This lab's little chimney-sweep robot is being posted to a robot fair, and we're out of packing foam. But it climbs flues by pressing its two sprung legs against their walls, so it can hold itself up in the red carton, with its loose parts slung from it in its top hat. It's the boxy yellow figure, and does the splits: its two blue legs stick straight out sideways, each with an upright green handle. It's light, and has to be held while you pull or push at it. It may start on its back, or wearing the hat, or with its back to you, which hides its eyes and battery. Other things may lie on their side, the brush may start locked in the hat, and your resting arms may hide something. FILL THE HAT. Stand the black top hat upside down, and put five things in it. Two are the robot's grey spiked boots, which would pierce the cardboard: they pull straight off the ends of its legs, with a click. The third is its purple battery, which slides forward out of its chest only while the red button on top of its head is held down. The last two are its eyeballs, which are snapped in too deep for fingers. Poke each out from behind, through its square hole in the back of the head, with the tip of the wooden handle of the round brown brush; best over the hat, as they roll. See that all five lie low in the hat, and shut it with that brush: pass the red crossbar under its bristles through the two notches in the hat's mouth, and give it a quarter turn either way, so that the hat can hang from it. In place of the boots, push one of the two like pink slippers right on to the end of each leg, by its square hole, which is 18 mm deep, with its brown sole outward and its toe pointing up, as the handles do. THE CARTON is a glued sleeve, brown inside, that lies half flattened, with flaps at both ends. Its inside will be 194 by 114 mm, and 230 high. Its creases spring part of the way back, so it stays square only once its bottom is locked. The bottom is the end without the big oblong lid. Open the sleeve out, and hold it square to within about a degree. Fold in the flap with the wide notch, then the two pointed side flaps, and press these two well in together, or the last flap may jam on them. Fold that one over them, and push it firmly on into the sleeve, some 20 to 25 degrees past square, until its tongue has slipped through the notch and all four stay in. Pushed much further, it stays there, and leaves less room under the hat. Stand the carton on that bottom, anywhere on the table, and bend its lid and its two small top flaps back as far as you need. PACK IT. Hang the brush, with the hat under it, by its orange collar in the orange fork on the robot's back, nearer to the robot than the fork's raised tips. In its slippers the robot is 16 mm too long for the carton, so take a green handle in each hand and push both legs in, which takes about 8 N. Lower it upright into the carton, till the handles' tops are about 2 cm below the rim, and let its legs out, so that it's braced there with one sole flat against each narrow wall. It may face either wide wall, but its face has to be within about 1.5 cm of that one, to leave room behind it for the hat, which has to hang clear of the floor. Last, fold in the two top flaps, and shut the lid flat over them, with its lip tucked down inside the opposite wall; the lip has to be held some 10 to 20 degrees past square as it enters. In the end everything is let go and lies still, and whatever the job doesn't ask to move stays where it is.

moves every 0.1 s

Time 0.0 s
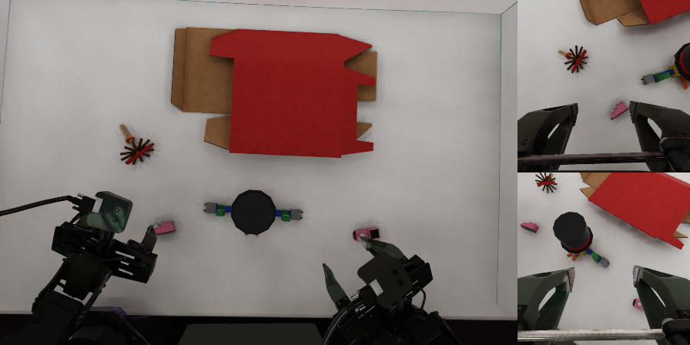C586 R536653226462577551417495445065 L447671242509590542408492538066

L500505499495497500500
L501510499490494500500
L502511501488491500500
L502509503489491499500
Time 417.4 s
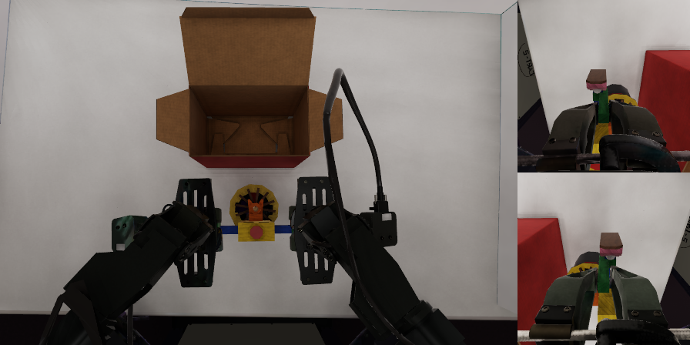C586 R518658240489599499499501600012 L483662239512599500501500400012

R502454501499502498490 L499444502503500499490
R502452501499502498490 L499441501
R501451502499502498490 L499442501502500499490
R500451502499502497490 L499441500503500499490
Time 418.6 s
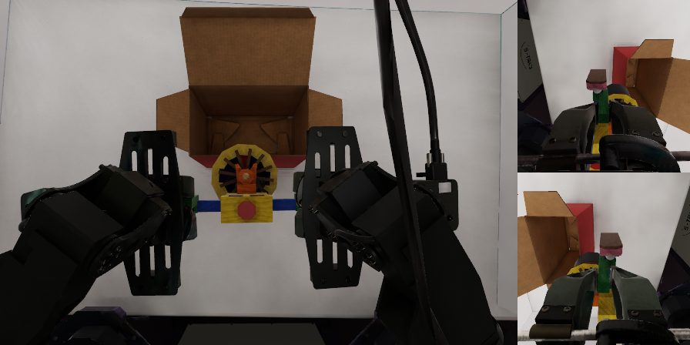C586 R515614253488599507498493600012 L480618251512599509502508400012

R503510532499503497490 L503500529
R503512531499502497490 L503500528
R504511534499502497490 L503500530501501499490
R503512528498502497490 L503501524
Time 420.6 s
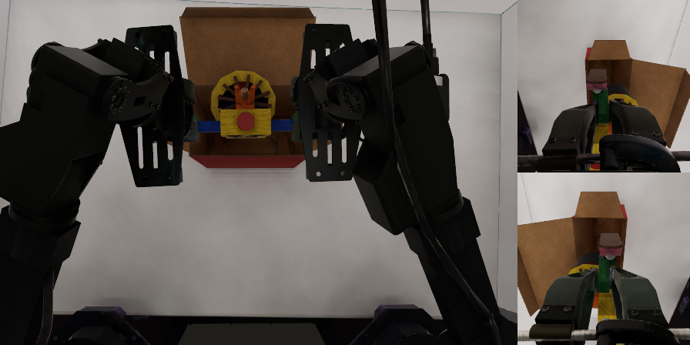C586 R515616277489599509498490600012 L480619275512599511502511401012

R504511504497502498490 L503499501
R504512504497502498490 L503499501
R505511504497502498490 L504499500
R505511503497502498490 L504499500
R505511503497502498490 L503499500
R505511503497502498490 L503499501
R505511503497502498490 L503499501
R505511503497502498490 L504499500
R505511503497502498490 L503499501
R505511503497502498490 L503499501
R505511503497502498490 L503498500
R504511503497502498490 L502498501
R504511503497502498490 L502499500
R504510503497502498490 L503499500
R504510503497502498490 L503498500
R504510503497502498490 L503498500
R504510503497502498490 L503498500
R504510503497502498490 L503498500
R504510503497502498490 L502498501
R504509503497502498490 L502498500
R504509503498502498490 L502498500
R504509503498502499490 L503498500
R504510503498502498490 L502498501
R505516503496502498490 L503506500499501499490
R506523503494502498490 L503514501497501499490
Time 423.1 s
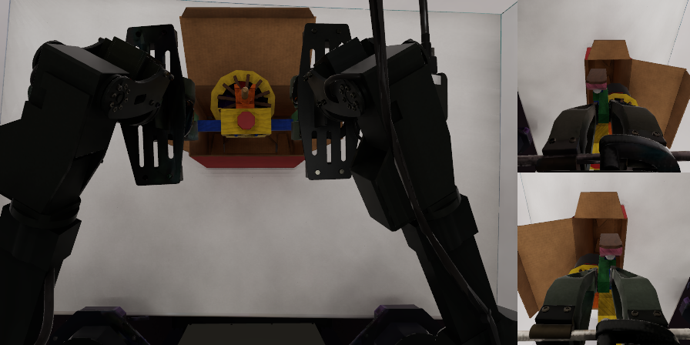C586 R515617277489599509498491600012 L480620275512599510502510401012

R506530502494502498490 L504522500497502499490
R506534502494502498490 L503526500497501499490
R505535501495502499490 L502529500
R507533500496502499490 L502527499499501499490
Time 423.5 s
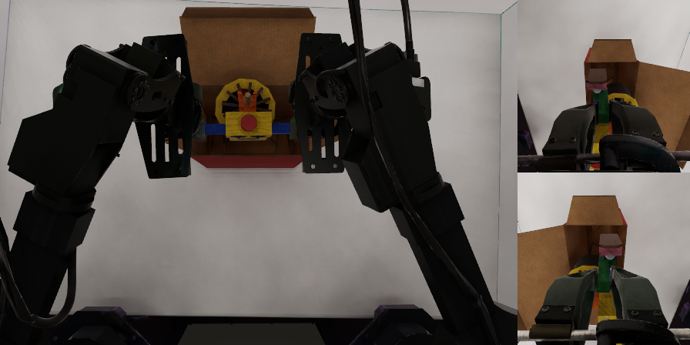C586 R515628278491599504499496600012 L481630276512599506502506400012

R505522499497501499490 L501516498
R504518498 L501512498
R505518498 L500512498500501499490
R504518498498501500490 L500513498
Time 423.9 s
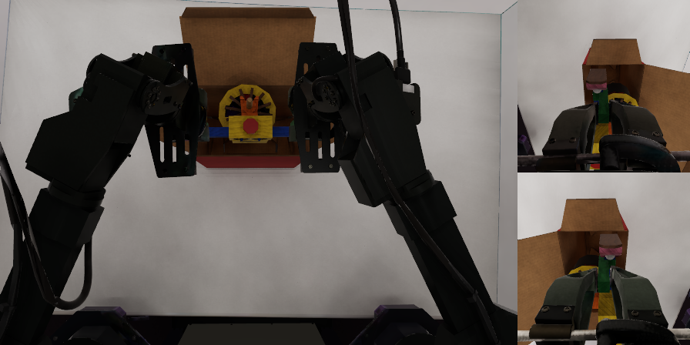C586 R516634278491600502500498600012 L481637276513599505501505400012

R505513498 L500508497
R504510498 L500505497
R504509497 L500504497
R504509498498502500490 L500504498500501500490
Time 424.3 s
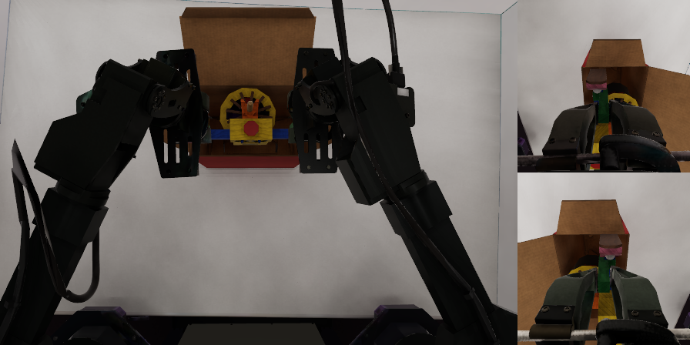C586 R516638278491600502499498600012 L482640276513599505501505400012

R504508497 L500504498
R505508498 L501504498
R505510498 L501506498
R505508497 L500505498
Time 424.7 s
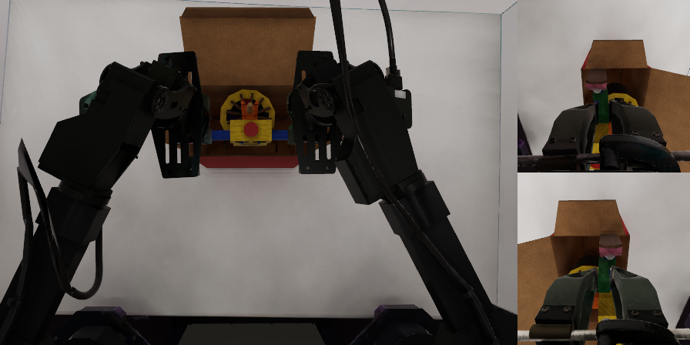C586 R516640278491600502500498600012 L481643276512599504501504400012

R505505498 L500502498
R505502498
R505502498 L500498498
R505502498 L500498498
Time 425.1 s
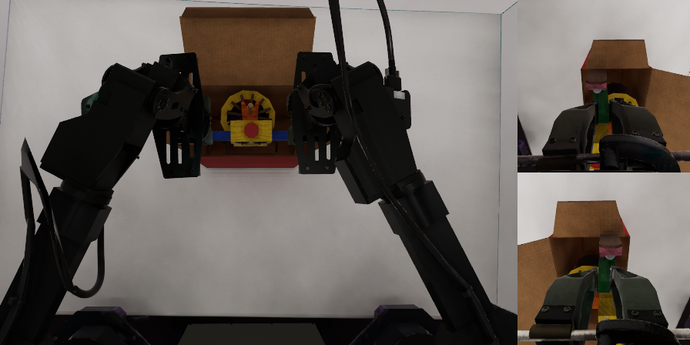C586 R516641278491600501500498600012 L482643276512599504501504400012

R505501498 L500498498
R504501499 L500498498
R503501499 L500498498
R503502499 L500498499
R503501499 L499498499
R503502500 L499498499
R503501500 L499498499
R503501500 L499498499
R503502500 L499498499
R503501500 L499498499
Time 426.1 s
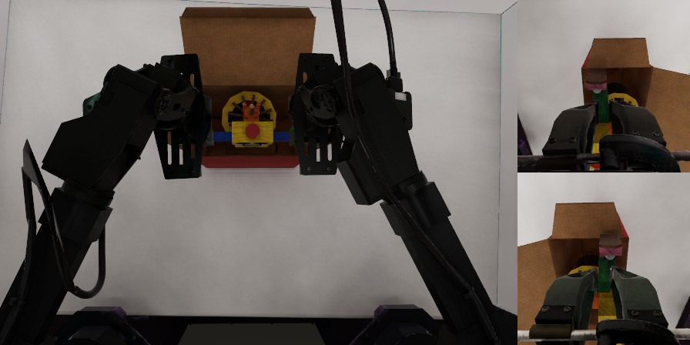C586 R516641277491600501500499600012 L482643276513599504501504400012

R503501500 L499498499
R502501500 L499497499
R503501500 L499498499
R502501500 L499498500
R503501500 L499498499
R503501500 L499498499
R503501500
R503501500 L500498499
R502501500 L499498500
R503501501 L500498499
R502501500 L499498500
R503501501 L499498500
R503501501 L500498500
R499501499 L502499499
R495501498 L505499498
R492502498 L508499497
R489501497 L510500496
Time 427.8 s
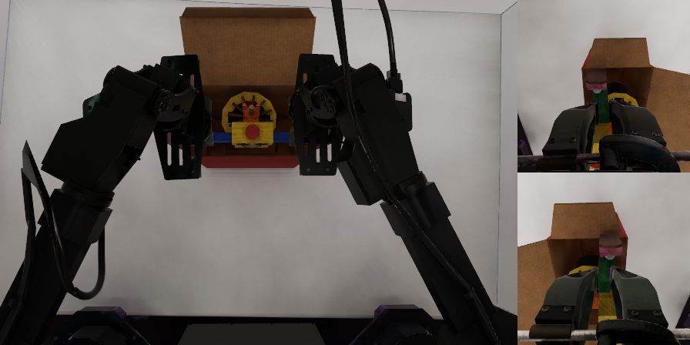C586 R516641277491600501501499600012 L482643276513599504501504400012

R486502497 L513500495
R482501496 L514501495
R479501496 L517501494
R476501495 L518501493
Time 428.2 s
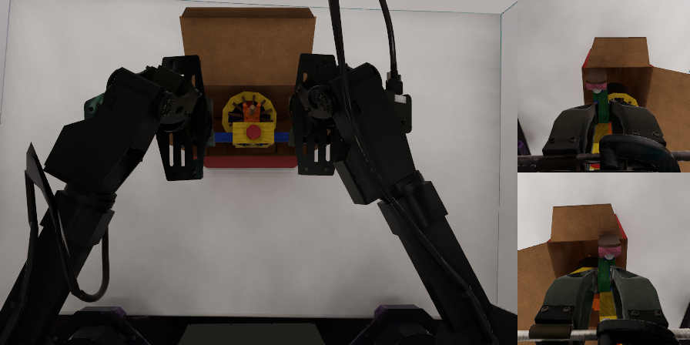C586 R517641277493600501503500600012 L482643276512599505502505400012

R477501494 L519501493
R474501493499497502490 L521501492
R472501492499497502490 L523502492
R471501491499497502490 L524502492
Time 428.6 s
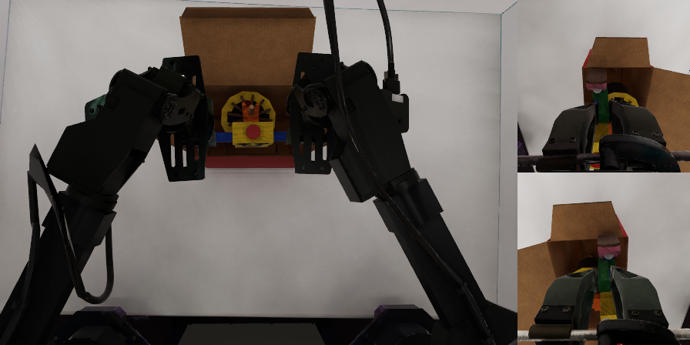C586 R516641277493600500504500600012 L482643276511599505503505400012

R471500491500496502490 L525502492
R471501491500496502490 L526503492499502498490
R472501491500496502490 L525502492499502498490
R473501492500496502490 L524502492499502498490
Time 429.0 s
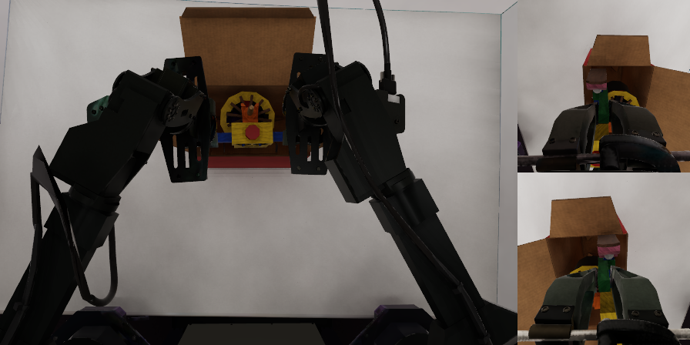C586 R515641277493600500504500600012 L483643275511599506503505400012

R474501492500496502490 L524502492499503498490
R475501492500496502490 L524503492499503498490
R475501491500496502490 L524502493499503498490
R475502491500497502490 L524503492499503498490
R475502491500497502490 L523503492499503498490
R475501492500496502490 L524503493499503498490
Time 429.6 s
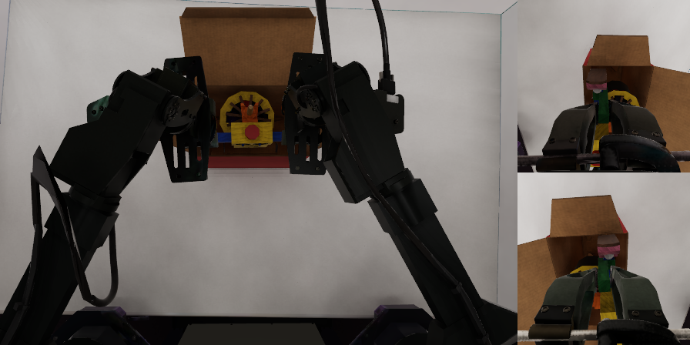C586 R515641277493600501504500600012 L483643275511599506503505400012

R475502491499496502490 L524503493499503498490
R476501491500496503490 L524503492499503497490
R476501491500496503490 L524503492498503498490
R475501491499496503490 L524503492499503498490
R475501491499496503490 L524503492499503498490
R475501491500496502490 L524504492499503497490
R476501491500496502490 L524503492499503497490
R474500490499496503490 L524503491498503498490
R473500490498496503490 L525503491498503498490
R472499489498495503490 L525503491497503498490
R472498490498495503490 L526504491497503497490
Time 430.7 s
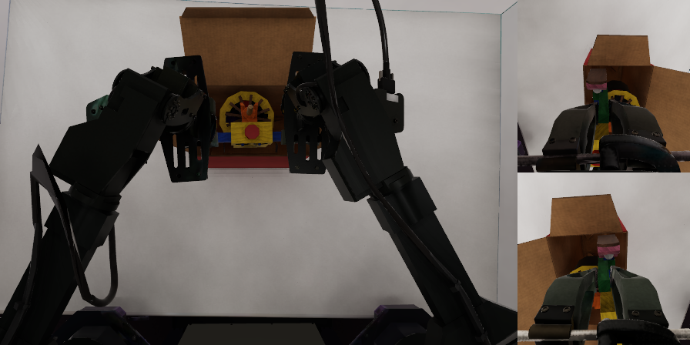C586 R514641277494600500504500600012 L483643275511599505503505400012

R471498489498495504490 L527505491496503497490
R469497489498495504490 L528505490496503497490
R469497489497495504490 L528505490496503498490
R468497489498495504490 L528505490497503498490
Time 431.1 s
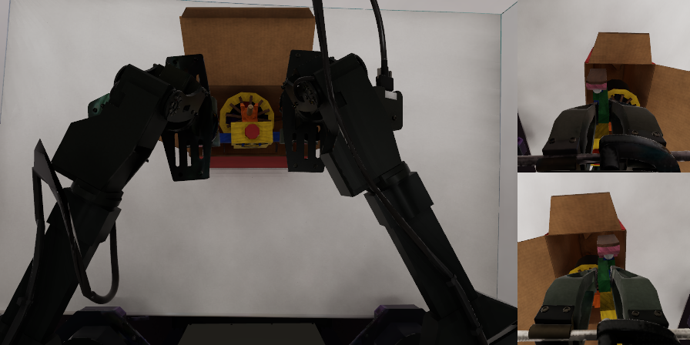C586 R514640277494600498504503600012 L484642275511599503504503400012

R470497488498495504490 L527506490497504498490
R470498488499495504490 L526506490497504498490
R471498489499495504490 L527507490498504498490
R471498489499495504490 L526507490498504498490
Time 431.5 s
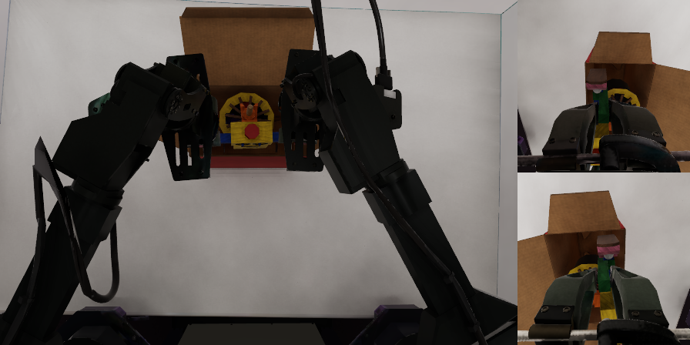C586 R513640277494600497504504600012 L484642275511599503504502400012

R471498489500495504490 L527506490498504498490
R471498489500495504490 L526506490498504498490
R470498488500495504490 L527507490498504498490
R471498489500495505490 L526507490498504498490
R470498488500495504490 L527507490498504498490
R471498489500495504490 L526506490498504498490
R471499489500495504490 L526507490498504498490
R471498488500495504490 L526507490498504498490
R471498489500495504490 L526506491498504498490
R471498489500495504490 L526507490498504498490
R471499489500495504490 L526507491498504498490
R471498489500495504490 L526507490498504498490
R470498488500495504490 L525508491498504497490
R470498488500495504490 L525510491498504497490
R470499487500495504490 L525512491498504496490
